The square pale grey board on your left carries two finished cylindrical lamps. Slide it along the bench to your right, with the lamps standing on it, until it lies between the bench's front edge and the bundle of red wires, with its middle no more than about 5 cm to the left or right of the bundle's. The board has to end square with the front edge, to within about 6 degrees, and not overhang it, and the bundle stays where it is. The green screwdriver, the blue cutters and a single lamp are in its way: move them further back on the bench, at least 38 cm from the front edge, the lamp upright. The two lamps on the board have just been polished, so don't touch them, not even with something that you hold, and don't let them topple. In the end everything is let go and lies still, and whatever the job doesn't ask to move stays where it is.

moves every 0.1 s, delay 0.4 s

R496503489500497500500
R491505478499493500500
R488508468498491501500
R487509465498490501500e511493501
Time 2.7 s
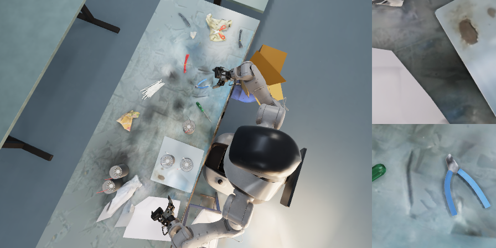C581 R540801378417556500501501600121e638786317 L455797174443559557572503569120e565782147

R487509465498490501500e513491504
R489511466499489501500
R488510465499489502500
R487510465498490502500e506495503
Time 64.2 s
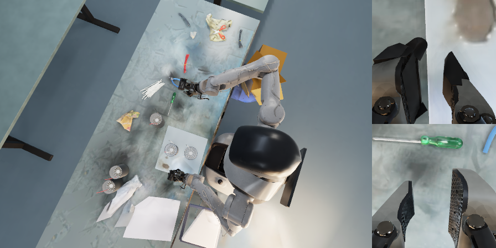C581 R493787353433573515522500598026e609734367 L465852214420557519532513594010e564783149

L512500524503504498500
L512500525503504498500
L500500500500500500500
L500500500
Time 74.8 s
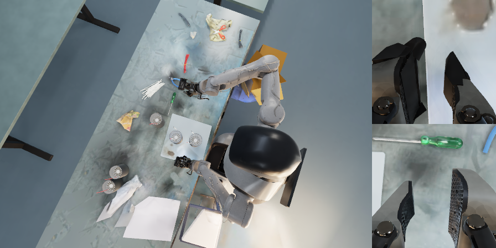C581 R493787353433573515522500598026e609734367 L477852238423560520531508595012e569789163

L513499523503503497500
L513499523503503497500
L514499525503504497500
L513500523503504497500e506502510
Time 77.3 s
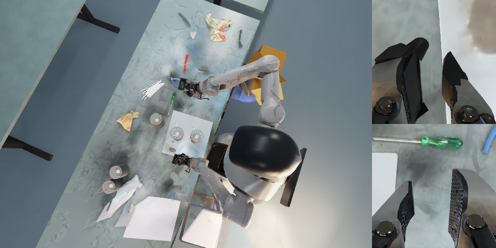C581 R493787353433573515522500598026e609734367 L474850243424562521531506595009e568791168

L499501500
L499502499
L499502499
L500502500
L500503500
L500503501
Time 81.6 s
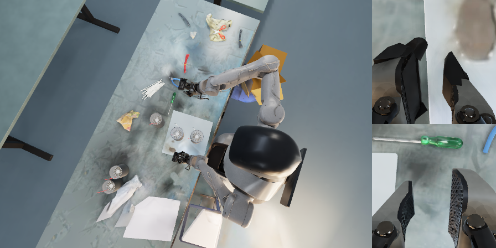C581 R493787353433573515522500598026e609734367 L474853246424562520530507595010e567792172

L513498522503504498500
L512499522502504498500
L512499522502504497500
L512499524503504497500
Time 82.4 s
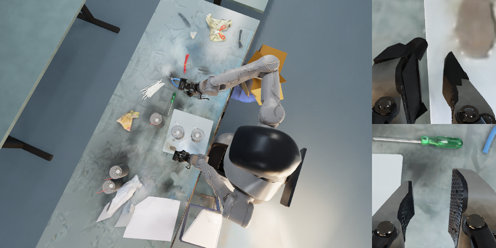C581 R493787353433573515522500598026e609734367 L475852249425563521531506595010e567792173

L499500498
hold
hold
L499501497
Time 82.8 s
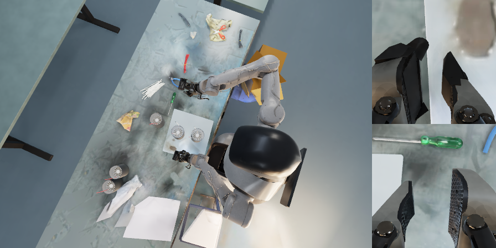C581 R493787353433573515522500598026e609734367 L475852249425563521531506595009e567792173

L499502495
L502501502500501499500
L505500509501501498500
L506499512501502499500
L505498511502502499500
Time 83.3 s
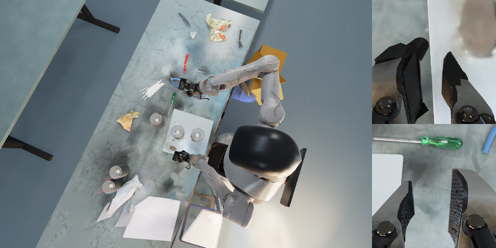C581 R493787353433573515522500598026e609734367 L475852248425563521531506595009e567792172

L506498512502502499500
L507497513502503499500
L508497515502503499500
L509497517502503499500
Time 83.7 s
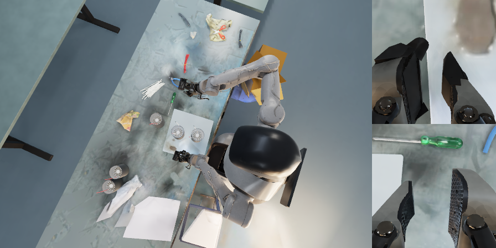C581 R493787353433573515522500598026e609734367 L476853249426563521532505595009e567792172

L510497519503503498500
L511497520503503498500
L511497521503504498500
L511498522503504498500
L511498522503504498500
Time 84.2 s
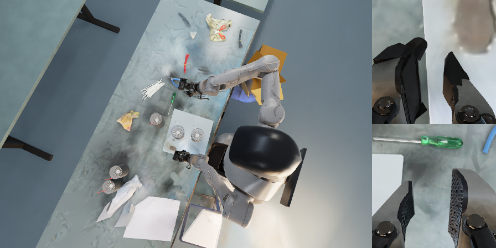C581 R493787353433573515522500598026e609734367 L476853249426564521532505595011e567792172

L512498523503504498500
L512498523503504497500
L512499523503504497500
L512499523503505497500
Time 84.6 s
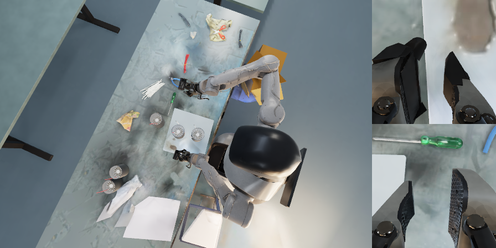C581 R493787353433573515522500598026e609734367 L477852251426564522532504595011e567792173

L500500500500500500500
L500500500500500500500
L499500496
L499500497
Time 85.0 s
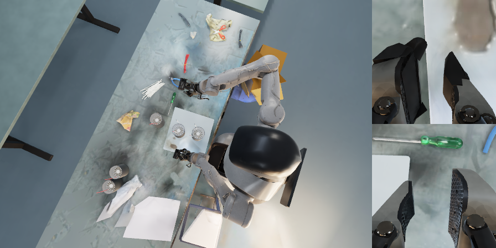C581 R493787353433573515522500598026e609734367 L478852252427565523532503595011e567792174

L500500498
hold
hold
R497500488500498499500 L494495487500501500509
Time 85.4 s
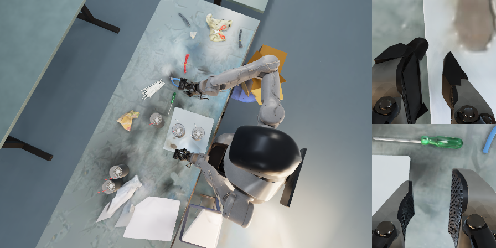C581 R493787353433573515522500598026e609734367 L477852252428565523533503594009e567792173

R495501476501496498500 L489490474500502500509
R494500478501496499500 L489491476500501500506
R494500475500496498500 L490492477500501500515
R493500469500496497500 L489490473500502500514
R490499461500494498500 L486488464499502500509
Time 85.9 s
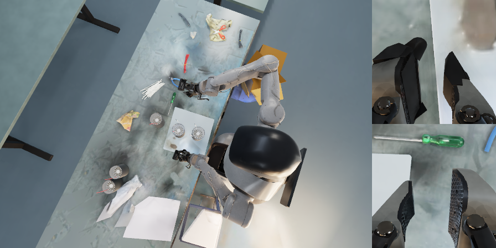C581 R492787351434574514521500598026e608734367 L476851249428565525534502594014e567791171

R492499471500495499500 L490491475
R493500472500495498500 L490491475500501500514
R493500468501495497500 L490490472501502500514
R491499463501494497500e472510494 L486489464499502501509
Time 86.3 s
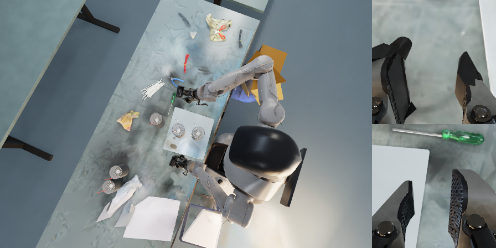C581 R490787340436576511516499599026e601735367 L472847238429565527537502593030e566789162

R493499473500496499500e480510495 L491492475
R493501471499496499500 L491492475500501500514
R493502467500495498500 L491491472501503499514
R491501462500494497500 L486488463499502501509
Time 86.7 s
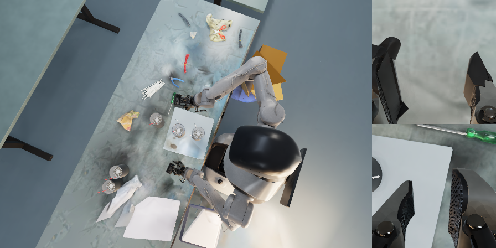C581 R488787330438578508511498599026e594736366 L468843229430565529539501592042e565786154

R493499473500496498500 L490491474
R493499473500495499500e480507491 L491492475500501500514
R492500469500495498500e476509488 L490490472501502500514
R492502461499494497500 L485488463499502501509
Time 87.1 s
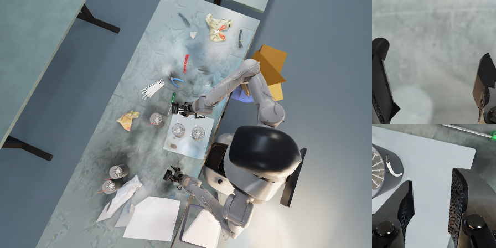C581 R485788318440580504504498600026e585739364 L465840219431566531542501591056e565782146

R494500472500496499500 L491492475
R493500473500496499500 L490492474499501500515
R492500469500495498500 L490491471501502500514
R491500462500494498500 L486489462500501501509
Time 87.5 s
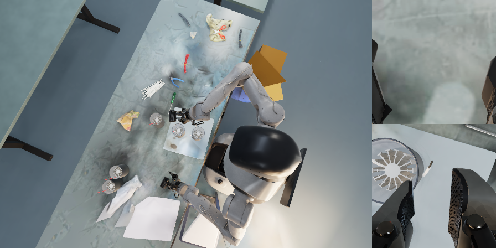C581 R482788305443582500497498600026e574740359 L460835206432565534545501589070e565776139

R494500473500495499500e481506485 L491494472
R494500473500495499500e482506485 L491493473499501500514
R493501468499495498500 L490491471500503500514
R492501461500494498500 L486490463499502501509
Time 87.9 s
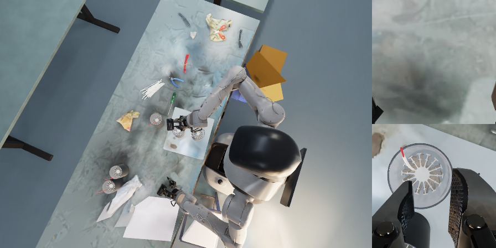C581 R480788293445583496491498600026e566741354 L456831195433565536548500588084e564771133

R495500472500496498500 L490494473
R495501472500495498500 L491493473500500500514
R493503469500495498500 L490491470500502500514
R493504463499494498500 L486489462499501500509
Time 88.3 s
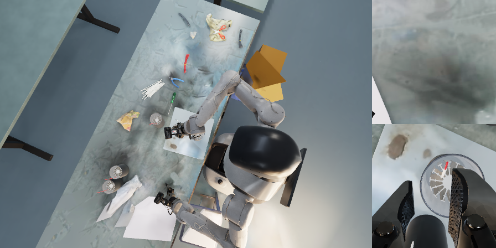C581 R477788282447584492484499599026e558742348 L452828184434564539551501586097e563767129

R496503473499496499500 L490493473
R497511475501497499500 L492495479500500500509
R498520473502498499500 L494495481500502500509
R499524468502498498500 L492493476500501500506
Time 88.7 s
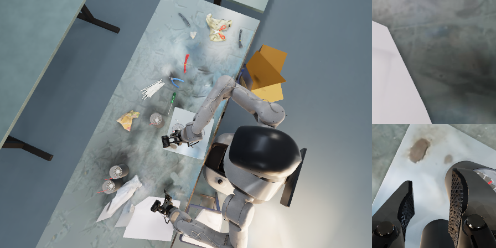C581 R474789270450586489477499597026e551742341 L448824173435564541553500585111e562763126

R500516478 L494496484
R501520485503501499500 L497499493
R502529489506504500500
R506538486507505499500
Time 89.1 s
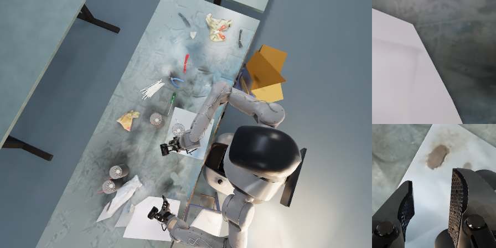C581 R473793261451586488474498597026e546743334 L446822166436564542555500584119e560760124

R504525489505503499500
R505525493505503500500
R504531496506505501500e500519481
R508540494507504499500e506534475
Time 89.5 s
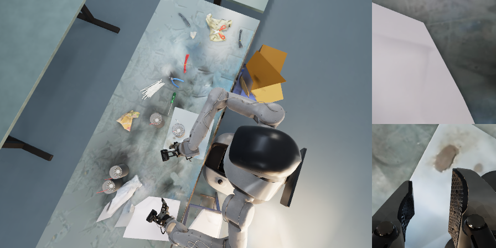C581 R473803254452587495477493597026e542747325 L444821162436564542555500584119e560759123

R508528494504503498500
R509528493503504498500
R505531495505505500500
R511541492506506499500
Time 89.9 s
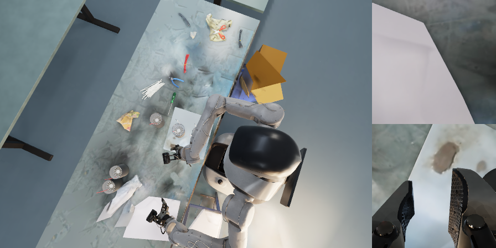C581 R474814252450587506483484597026e541752318 L444821162436564542555500584119e560759123

R509528493504504499500
R510529492503504498500
R505529495505504501500
R509533494505504499500
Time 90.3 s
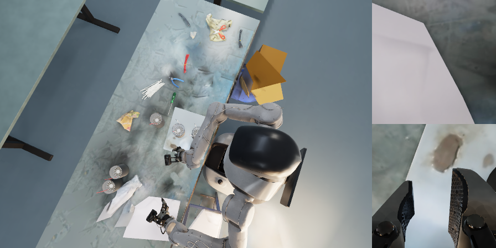C581 R476826252451585516490476597026e545764309 L444821162436564542555500584119e560759123

R508527494504504499500
R504515496502503500500
R504513496500503500500
R501512498500504500500
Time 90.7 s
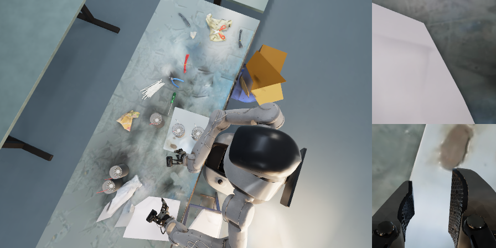C581 R478837250451584525495469595026e550772300 L444821162436564542555500584119e560759123

R502514499500504499500
R501510498500503500500e512509485
R502508499500503500500e512510486
R505510497499503498500
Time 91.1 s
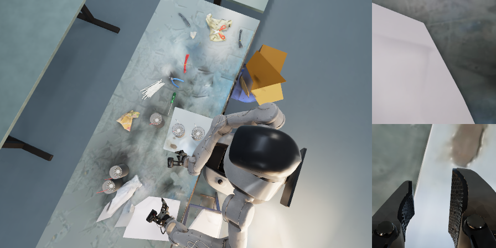C581 R479844249452583529500466594026e553776293 L444821162436564542555500584119e560759123

R503508498499502499500
R501506498500502500500
R502507499500502499500e510505486
R501505498e511506487
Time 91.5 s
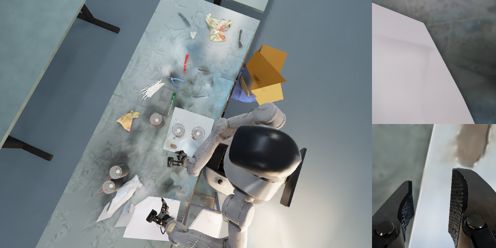C581 R479848249454583532504466594026e557779288 L444821162436564542555500584119e560759123

R504505497
R502502498
hold
hold
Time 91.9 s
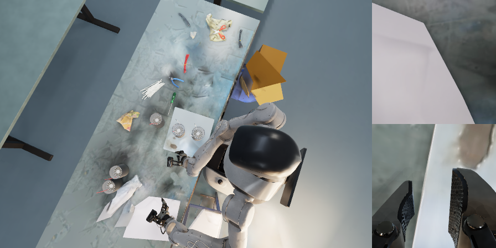C581 R479850249454582533506465594026e559780284 L444821162436564542555500584119e560759123

R500502501
R501503503
R501505504
R501507503e509506495
R501506502e510506492
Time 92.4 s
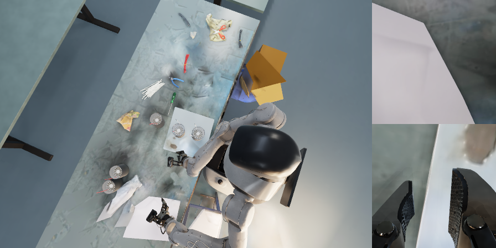C581 R479851249455583533506466594026e560781283 L444821162436564542555500584119e560759123

R504506499
R502503499
R501503499
R500503499
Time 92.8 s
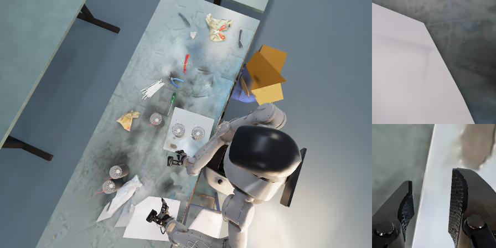C581 R479852250454583533506465594026e562782282 L444821162436564542555500584119e560759123

R501503499e506502493
R501503499e507503492
R503505498
R502504499
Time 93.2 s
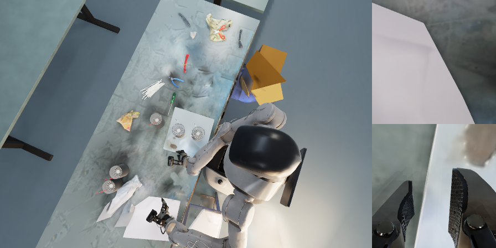C581 R479853250455583533506466594026e563783281 L444821162436564542555500584119e560759123

R501504500
R502505501
R500500500500500500500
hold
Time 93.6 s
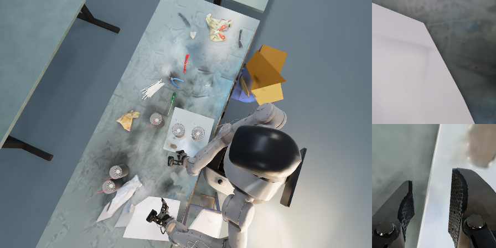C581 R479854250455583533506466594026e565783279 L444821162436564542555500584119e560759123

hold
hold
hold
R500500502
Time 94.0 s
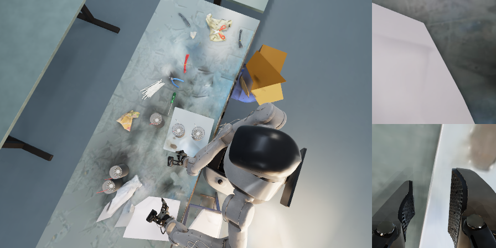C581 R479854250454583533506466594025e565783279 L444821162436564542555500584119e560759123

R501500504
R501500506
R501500506
R501500505
R501500504e508505500
R502500505e509505499
R500500500500500500500
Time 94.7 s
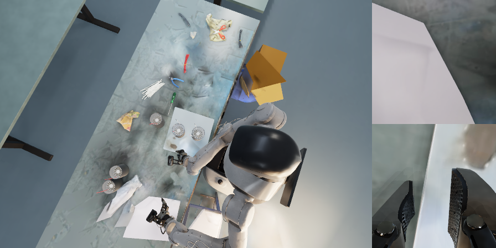C581 R479854251455583533506466594025e565784280 L444821162436564542555500584119e560759123

R500500500
hold
hold
hold
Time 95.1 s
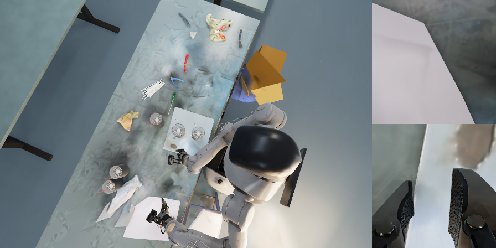C581 R479854252454582533505466594026e567785280 L444821162436564542555500584119e560759123

hold
R499500498
R499501496
R501503502
R503504509500502499500
R504505512
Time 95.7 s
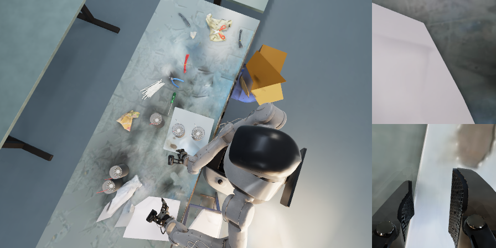C581 R480854252454583533505466594026e567785280 L444821162436564542555500584119e560759123

R505506513501503498500
R506507514501503498500e506503500
R506508516502503497500e506503499
R507508516501503497500
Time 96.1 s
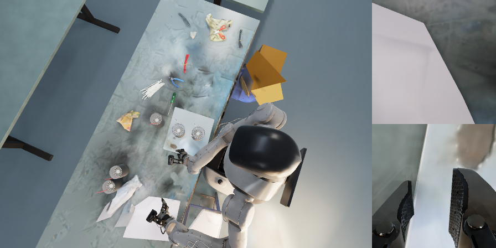C581 R479854253454582533505466594027e568786280 L444821162436564542555500584119e560759123

R507508516501503498500
R507508517502503498500
R507507517502503498500
R507507519502503498500
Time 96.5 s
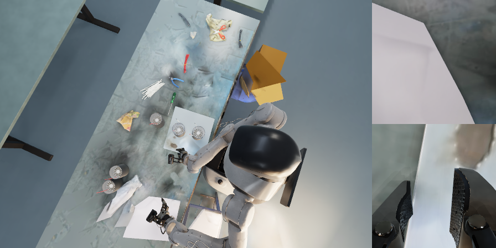C581 R480854254454583533506466594028e569786280 L444821162436564542555500584119e560759123

R506507519502502499500
R506507518502502499500e509505503
R500500500500500500500
R500500500
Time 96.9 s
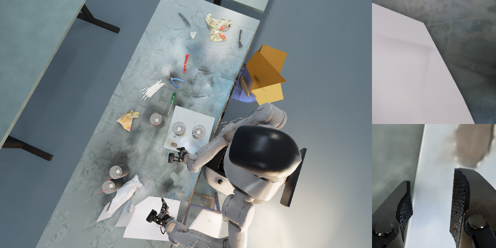C581 R481854256455583534507466594028e570787281 L444821162436564542555500584119e560759123

hold
hold
hold
hold
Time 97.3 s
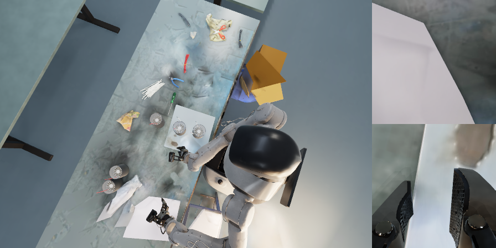C581 R481854257455583534507466594027e571788281 L444821162436564542555500584119e560759123

R500502499
R501503498
R502504503501500499500
R504505508
R505506511
R506507514502501498500
